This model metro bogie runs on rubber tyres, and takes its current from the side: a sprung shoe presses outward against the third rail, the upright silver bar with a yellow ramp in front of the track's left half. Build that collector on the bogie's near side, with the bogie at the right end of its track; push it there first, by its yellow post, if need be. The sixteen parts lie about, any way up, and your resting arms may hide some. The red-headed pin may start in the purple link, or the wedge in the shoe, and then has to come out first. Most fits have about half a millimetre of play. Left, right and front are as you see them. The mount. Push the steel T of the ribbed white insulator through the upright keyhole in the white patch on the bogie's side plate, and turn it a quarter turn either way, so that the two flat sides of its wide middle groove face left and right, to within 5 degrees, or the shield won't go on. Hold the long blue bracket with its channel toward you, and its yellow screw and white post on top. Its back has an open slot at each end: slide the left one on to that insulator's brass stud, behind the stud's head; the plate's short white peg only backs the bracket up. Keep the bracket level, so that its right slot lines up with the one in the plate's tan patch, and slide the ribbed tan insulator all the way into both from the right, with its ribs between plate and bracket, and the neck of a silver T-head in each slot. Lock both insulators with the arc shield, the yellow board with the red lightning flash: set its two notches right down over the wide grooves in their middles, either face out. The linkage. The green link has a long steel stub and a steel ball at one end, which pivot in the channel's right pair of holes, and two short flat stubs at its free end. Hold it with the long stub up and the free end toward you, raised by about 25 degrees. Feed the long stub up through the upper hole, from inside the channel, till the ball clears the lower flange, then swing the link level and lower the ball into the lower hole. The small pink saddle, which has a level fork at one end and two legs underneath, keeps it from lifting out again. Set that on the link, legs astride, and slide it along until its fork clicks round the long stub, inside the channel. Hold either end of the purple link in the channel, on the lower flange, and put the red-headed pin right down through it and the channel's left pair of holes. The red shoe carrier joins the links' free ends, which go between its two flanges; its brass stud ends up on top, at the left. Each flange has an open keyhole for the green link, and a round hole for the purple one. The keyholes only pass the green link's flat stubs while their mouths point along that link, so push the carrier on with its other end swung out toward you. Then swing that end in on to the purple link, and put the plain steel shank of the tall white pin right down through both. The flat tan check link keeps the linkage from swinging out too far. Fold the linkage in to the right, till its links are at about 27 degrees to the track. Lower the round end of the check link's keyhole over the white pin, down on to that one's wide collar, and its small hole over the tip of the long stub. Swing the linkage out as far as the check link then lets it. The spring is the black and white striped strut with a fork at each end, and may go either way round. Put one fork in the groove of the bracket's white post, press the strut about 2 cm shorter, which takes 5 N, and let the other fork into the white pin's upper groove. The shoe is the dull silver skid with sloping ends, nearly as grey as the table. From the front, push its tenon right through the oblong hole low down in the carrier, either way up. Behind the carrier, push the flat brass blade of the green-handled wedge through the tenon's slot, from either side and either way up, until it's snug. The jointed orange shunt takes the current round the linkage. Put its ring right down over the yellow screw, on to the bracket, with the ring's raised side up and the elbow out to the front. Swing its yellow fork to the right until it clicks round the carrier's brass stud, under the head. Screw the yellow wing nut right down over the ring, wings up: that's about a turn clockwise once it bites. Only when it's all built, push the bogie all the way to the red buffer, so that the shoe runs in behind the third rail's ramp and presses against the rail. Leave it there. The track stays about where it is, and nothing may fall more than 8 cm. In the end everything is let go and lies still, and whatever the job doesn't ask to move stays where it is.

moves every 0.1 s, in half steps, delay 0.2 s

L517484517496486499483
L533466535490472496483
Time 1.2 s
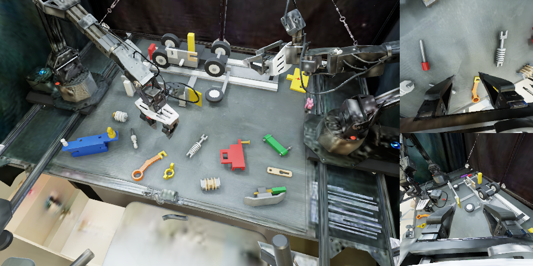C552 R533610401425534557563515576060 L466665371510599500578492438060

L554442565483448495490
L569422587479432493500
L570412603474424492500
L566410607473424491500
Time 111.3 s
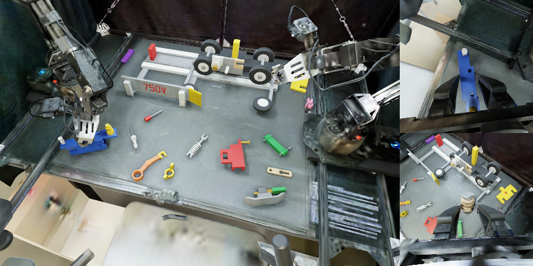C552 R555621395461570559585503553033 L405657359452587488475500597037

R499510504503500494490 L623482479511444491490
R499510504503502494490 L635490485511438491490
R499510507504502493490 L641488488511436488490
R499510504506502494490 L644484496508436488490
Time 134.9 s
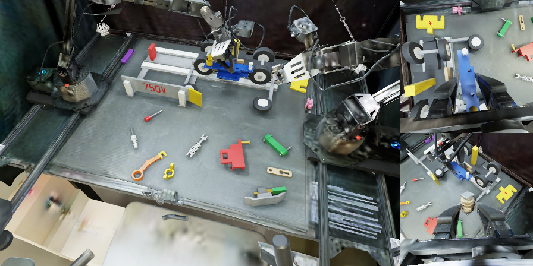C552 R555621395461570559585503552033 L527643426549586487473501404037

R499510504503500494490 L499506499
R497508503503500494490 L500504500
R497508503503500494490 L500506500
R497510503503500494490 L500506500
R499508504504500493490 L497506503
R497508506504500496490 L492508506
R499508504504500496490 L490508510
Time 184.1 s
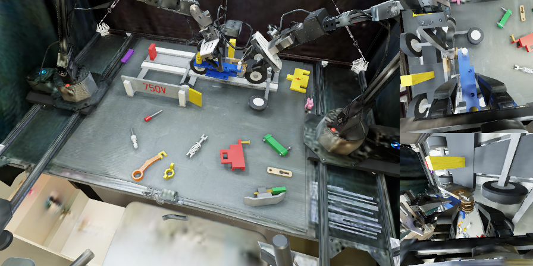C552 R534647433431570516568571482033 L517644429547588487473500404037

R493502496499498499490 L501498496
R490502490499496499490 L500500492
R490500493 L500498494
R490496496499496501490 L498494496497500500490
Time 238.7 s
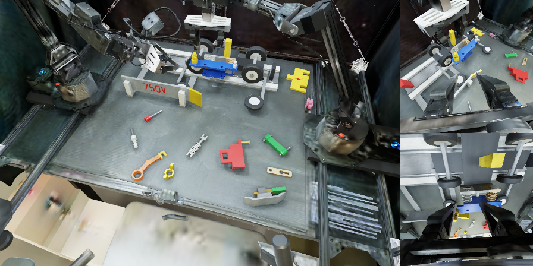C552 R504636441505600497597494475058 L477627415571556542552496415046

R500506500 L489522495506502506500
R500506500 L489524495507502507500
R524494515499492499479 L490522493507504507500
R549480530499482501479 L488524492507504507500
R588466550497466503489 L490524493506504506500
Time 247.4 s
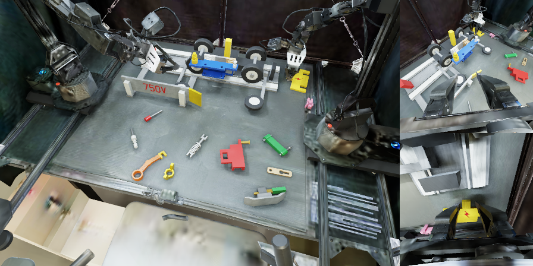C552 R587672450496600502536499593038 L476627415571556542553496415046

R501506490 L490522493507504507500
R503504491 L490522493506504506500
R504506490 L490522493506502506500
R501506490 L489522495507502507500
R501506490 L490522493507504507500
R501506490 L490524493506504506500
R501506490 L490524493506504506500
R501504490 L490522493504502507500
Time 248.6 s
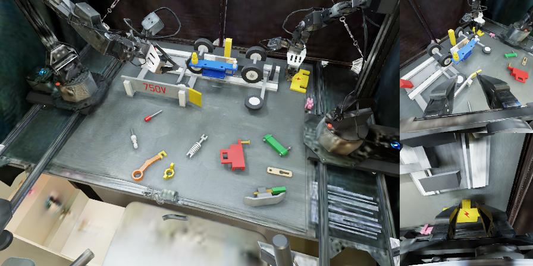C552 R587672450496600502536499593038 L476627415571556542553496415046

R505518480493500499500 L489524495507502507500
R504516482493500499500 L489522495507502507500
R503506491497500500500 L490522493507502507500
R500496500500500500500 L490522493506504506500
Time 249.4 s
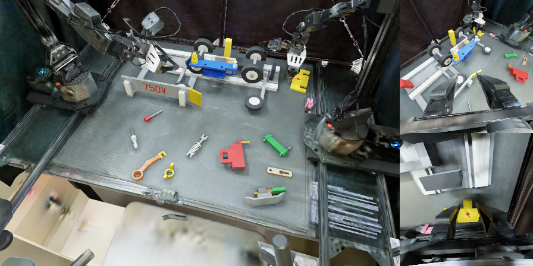C552 R587673449497600501535500594038 L476627415571556542553497415046

L489524495507502507500
L489524495507502507500
L488524492506504506500
L490522493506504506500
L490522493504504507500
L489524495506502508500
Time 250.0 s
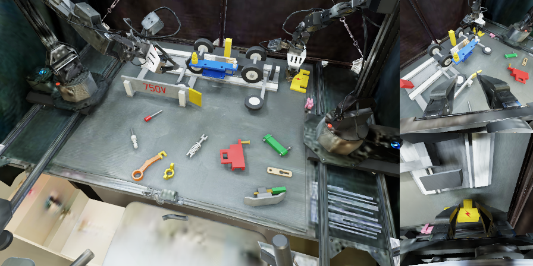C552 R587673449497600501535500594038 L477627415572556542552496415046

L489522495506502506500
L489522495507502507500
L490522493507504507500
L490522493506504506500
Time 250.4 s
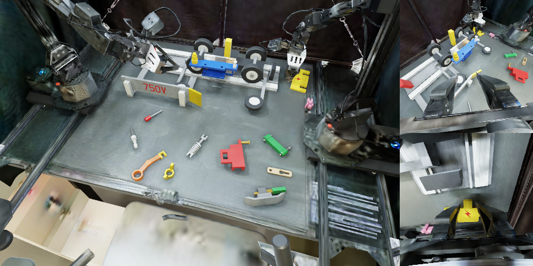C552 R587673449497600501535500594038 L476627415571556542553496415046

L490522493506504506500
L490522493506502506500
R500500500500500500471 L490522493506502506500
R501500501500500500471 L490522493507504507500
R500500500500498500483 L490522493507504507500
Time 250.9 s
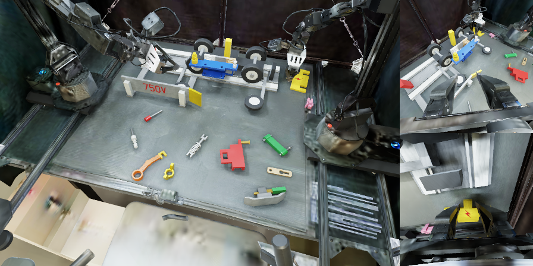C552 R587673449496600501535500594026 L477627415571556542553496415046

R500500500500498500489 L490522493506502506500
R499500501500500500489 L490522490506504506500
R499500501500498500489 L488524492507504507500
L488524492507504507500
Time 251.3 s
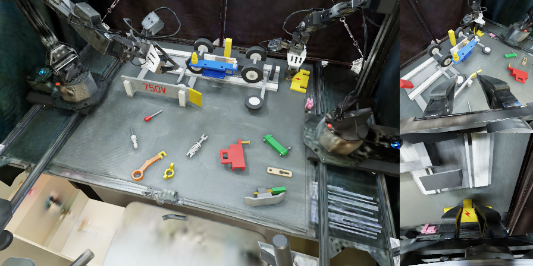C552 R587673449496600501535500594022 L477627415571556542553496415046

L489522495507502507500
L489522495506502506500
L490524493504504507500
L490522493504504507500
L490522493506504506500
L489522495507502507500
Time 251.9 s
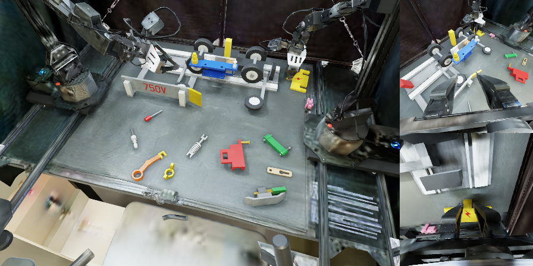C552 R587672449496600501535500594022 L477627415571556541552496415046

L489522495507502507500
L489522495506502506500
L490522493506502506500
L490522493506504506500
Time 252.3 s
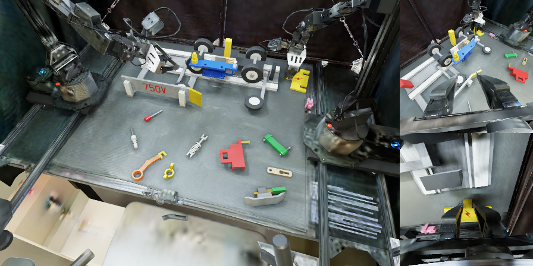C552 R587672449496600501535500594022 L476627415571556542553496415046

L490522493507504507500
L490522493506504506500
R501478501503502500490 L476514499507506515500
R502454504 L465506505509508525500
R499414516 L454486511505510532500
R496390524 L451466514499512533500
R495368528 L448456506495518531500
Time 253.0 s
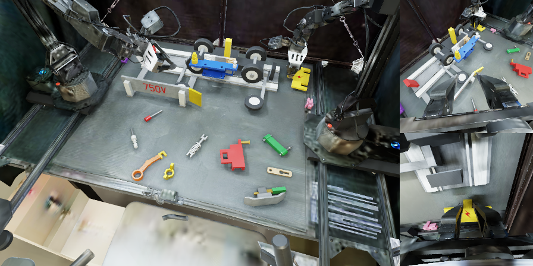C552 R587664450496600501535500594022 L471624417566564540547506412046

R494354530 L445452497491524530500
R500348520 L444450483489534526500
R500346511 L446446470488542522500
R501352493 L445440462486550514500
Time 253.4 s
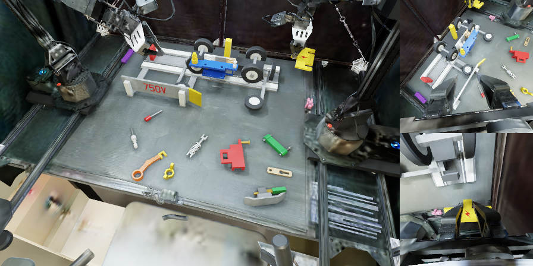C552 R586643454497600501534500594022 L463614418561574529534508406046

R497360480501504499490 L445436453486554509500
R497384477503510491490 L444428446489560500500
R497404480504514487490 L442428439491564495500
R491440483502522480490 L452442446493554493500
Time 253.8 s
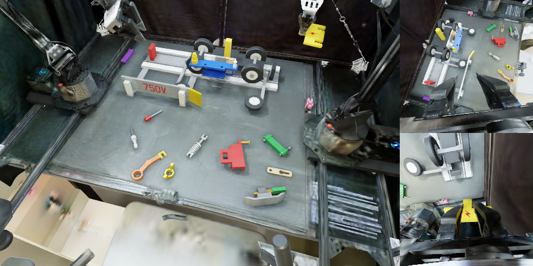C552 R587619452498600501538500592022 L454599413564576503501503400046

R488466489502528474490 L465462456493540496500
R486492495506534467490 L481480471496522499500
R483512498508538463490 L490492488497508500500
R480522500515540459490 L498504490
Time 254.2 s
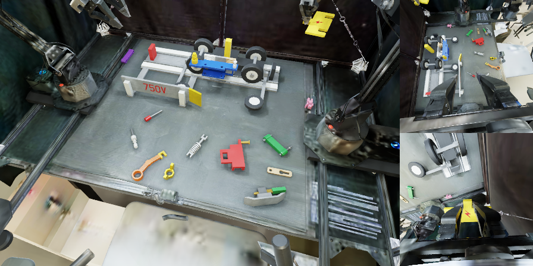C552 R585612450513599501553492584022 L446587408569570484477501403046

R479528502522540457490 L504516490500502506500
R475524503530538460490 L507522487502504510500
R475520506536536460490 L507524484502506510500
R469516509543532464490 L507524484500504508500
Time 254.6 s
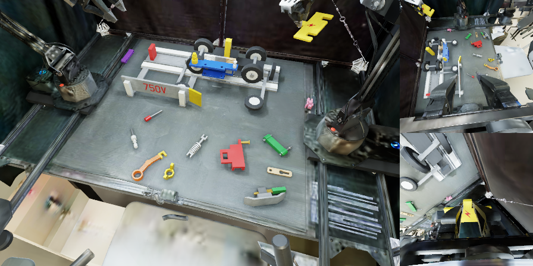C552 R580616451539592508570464561022 L445584409571568484477501403046

R465510511549528466490 L507524487502504510500
R461506509552522472490 L508524486502504510500
R456504511556520476490 L507524484502504510500
R451498511560516480490 L505524486502504510500
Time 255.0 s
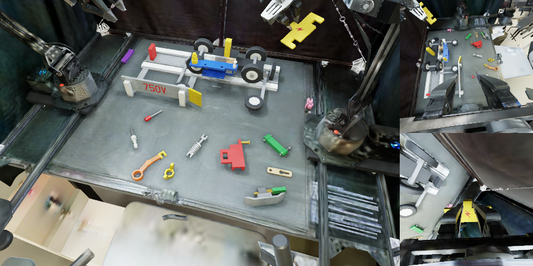C552 R574617452556580522572440536022 L445584409571568484477501403046

R446494510562512484490 L507524484502506510500
R441490507565506490490 L507524484500506508500
R436488506566504494490 L507524484500504508500
R429484502568500501490 L508524486502504510500
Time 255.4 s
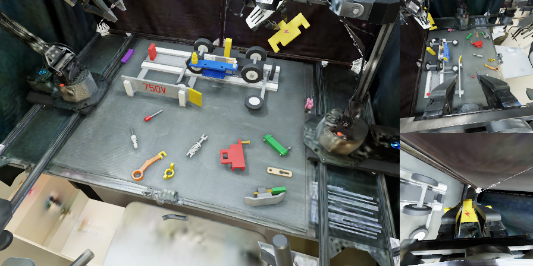C552 R563616454565561545569428500022 L445584409571568484477501403046

R426484499567496503490 L507526484502504510500
R422482495567492508490 L508526486502504510500
R421478491565488513490 L508524483500506508500
R416478484564484517490 L507526484502506510500
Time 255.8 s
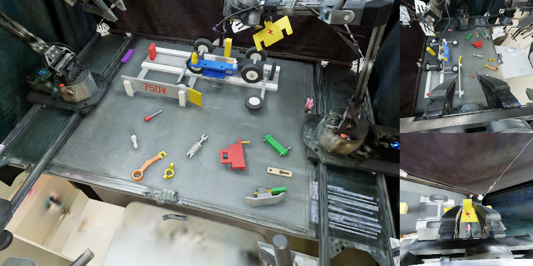C552 R549613453561543566573438472022 L445584409572568484478501403046

R413478478561482520490 L507524484502506510500
R409476471559476523490 L507526484502504510500
R407476467556474526490 L507524484502504510500
R407476458553472528490 L507524484502506510500
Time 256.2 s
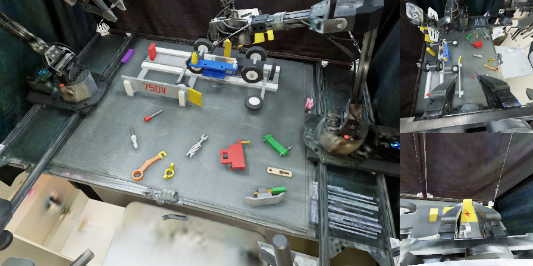C552 R536610450551526582583459462022 L445584409572568484477501403046

R408476454552470530490 L505524483500506511500
R414488451545468529490 L505528483500506511500
R422500451540470527490 L507526484502504510500
R451540467526480516490 L508526486502504510500
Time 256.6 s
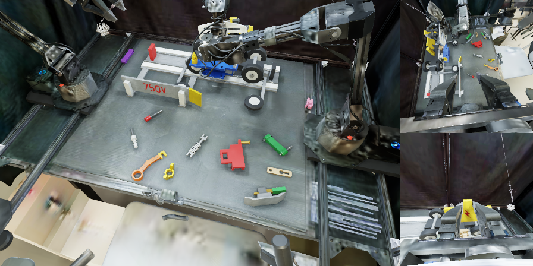C552 R520607442533508594594488468022 L444584409571568484477501403046

R475572479516488507490 L508524486502504510500
R493568493507494501490 L507524484500506508500
R498552496504496498490 L508526483502506510500
R501536499 L507526484502504510500
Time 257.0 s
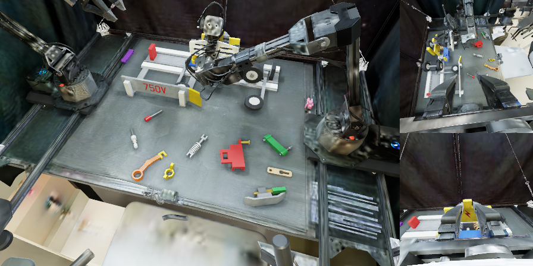C552 R514617438525501597597500475022 L444584409571568484477501403046

R501530499 L508526486502504510500
R501514501 L508526486502504510500
R503496506504500501490 L507526484502506510500
R503492503 L507524484500506508500
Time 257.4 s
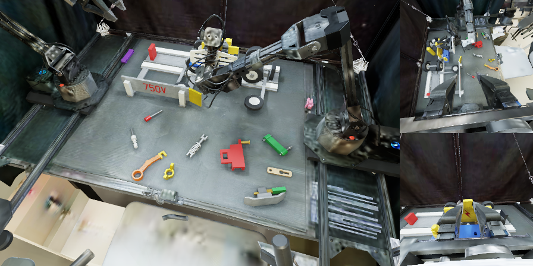C552 R514623438525501597597499475022 L445584409572568484478501403046

R503492503 L508526483500506511500
R503492503 L507526484502504510500
R503492503 L508526486502504510500
R503492503 L508526486502504510500
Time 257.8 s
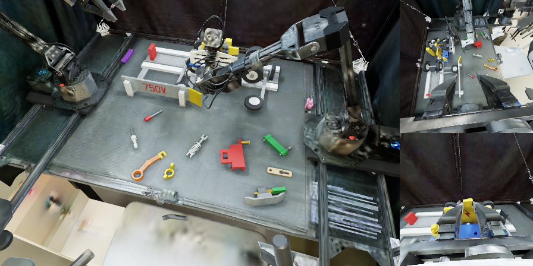C552 R514623438525501597597500475022 L444584409572568484477501403046

R500492503 L507526484502504510500
R501494501 L507526484502504510500
R501496501 L507526484500506508500
R501496501 L508524483499506510500
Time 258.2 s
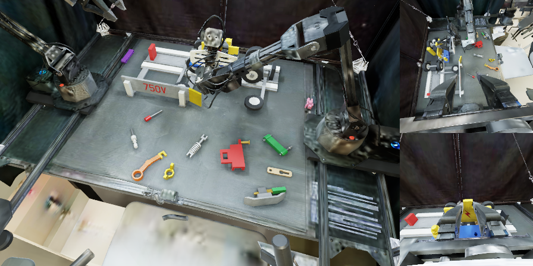C552 R514622439525500597597500475022 L445584409572568484478501403046

L508526483500506511500
L507528484502504510500
L507526484502504510500
L507526484502504510500
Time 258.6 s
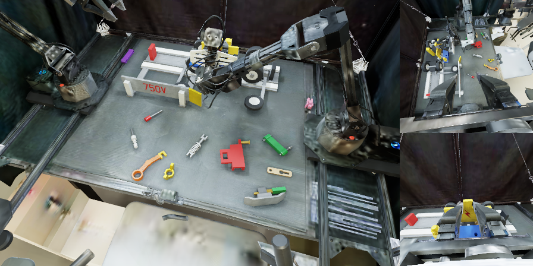C552 R514622439525500597597500475022 L445584409572568484477501403046

L507526484502504510500
L505526483502506510500
L507526481502506510500
L507526481500506511500
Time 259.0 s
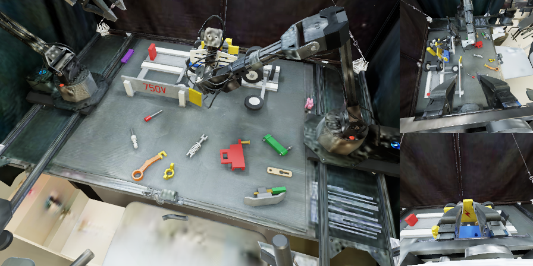C552 R514622439525499597597501475022 L445584409572568484478501403046

R507502501494500503490 L505528483500506511500
R513504504489502503490 L508526483502506510500
R513500504490502504490 L507526484502506510500
R509494503494502503490 L507526484502504510500
R506496500 L508526486502504510500
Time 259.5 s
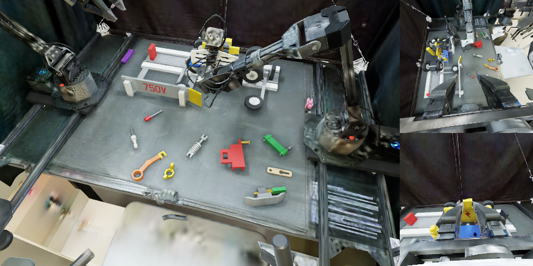C552 R515623439526503597597501474022 L445584409572568484477501403046

R497500497 L507526484502506510500
R491502495 L507526484502506510500
R489502495 L507526484502506510500
R489502495 L507526484502504510500
R490500496 L507526484502504510500
R493500496 L507526484502506510500
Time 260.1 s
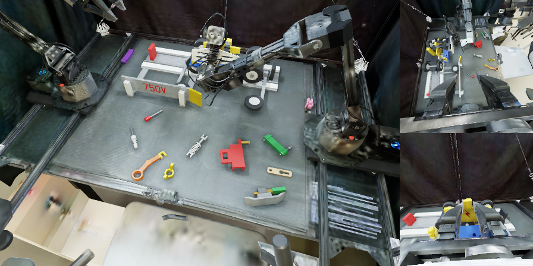C552 R515623439526504596597501474022 L445584409572568484477501403046

R493500496 L508526483502506510500
R491500495 L508526483500506511500
R491500495 L507526484500504511500
R493500496 L507526484502504510500
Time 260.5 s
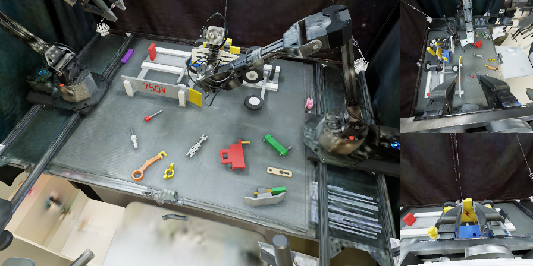C552 R515623439526504596597501474022 L445584409572568484477501403046

R491500495 L508526486502504510500
R493502496 L508526486502506510500
R493502496 L507524484500506508500
L508526483502504510500
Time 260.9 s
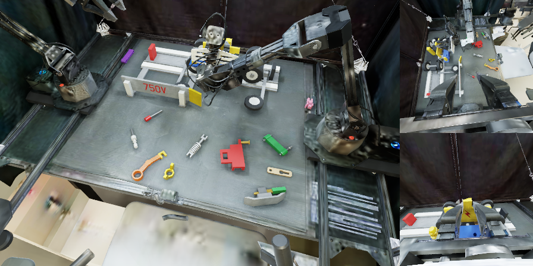C552 R515623439526504596596501474022 L444584409571568484477501403046

L508526486502504510500
L507526484502506510500
L507526484502506510500
L508526483502506510500
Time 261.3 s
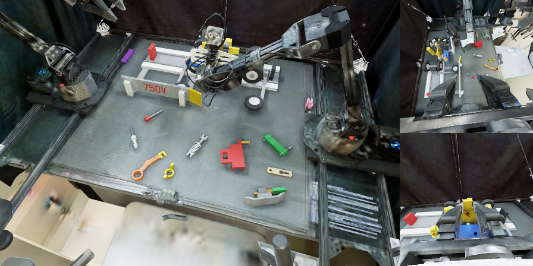C552 R514623439526504596597501474022 L444584409572568484477501403046

L507526484502504510500
L507526484502504510500
L507528484502506510500
L507526481499506510500
L508526483502506510500
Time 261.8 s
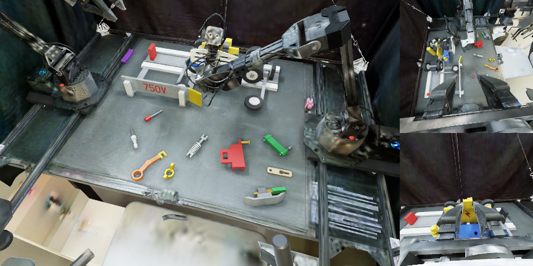C552 R514623439526504597597501474022 L445584409572568484478501403046

L507526484502504510500
L508526486502504510500
R501504496501496496490 L507526484502506510500
R504508490504496493490 L507526484500506508500
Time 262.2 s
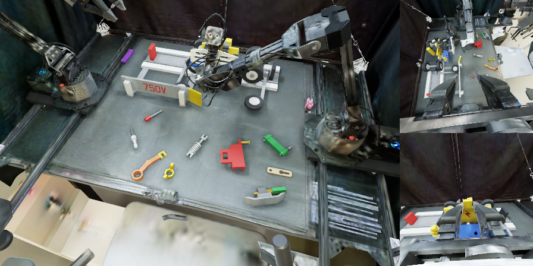C552 R514623439526504597597501474022 L445584409572568484477501403046

R504512490504496493490 L508526486502504510500
R503512494504496493490 L508528486502504510500
R504514498 L507528484502504510500
R507514498 L507528484500504511500
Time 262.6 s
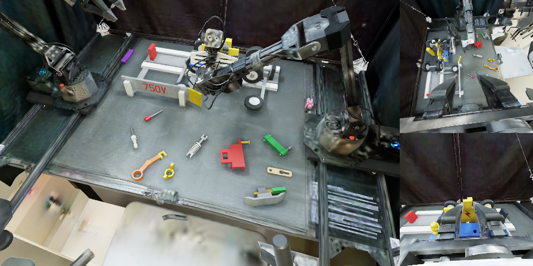C552 R514624438524502597597499476022 L445584409572568484477501403046

R507514498 L505528483500506511500
R504518498 L507526484502506510500
R506516500 L507526484502504510500
R506518500 L507528484502504510500
